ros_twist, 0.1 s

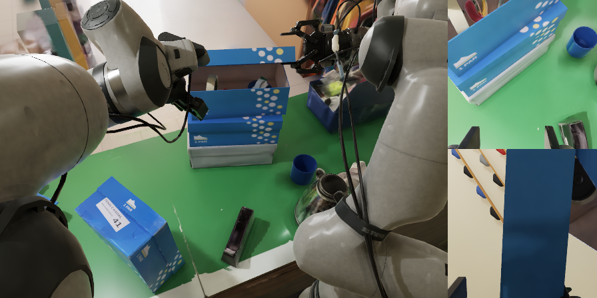R 595 -397 443, 32 95 -4, -55 15 -82, 74. L 477 -91 423, 18 -40 -90, -86 -51 6, 58. Camera -97 58 1003, 58 -24 -78, -38 -93 0

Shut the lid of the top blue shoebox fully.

right_twist: {linear: {x: -0.035, y: 0.010, z: -0.031}, angular: {x: -0.09, y: -0.17, z: 0.07}}
right_gripper: {position: 0.074}
left_twist: {linear: {x: 0.000, y: -0.004, z: 0.002}, angular: {x: 0.00, y: 0.00, z: 0.00}}
left_gripper: {position: 0.058}
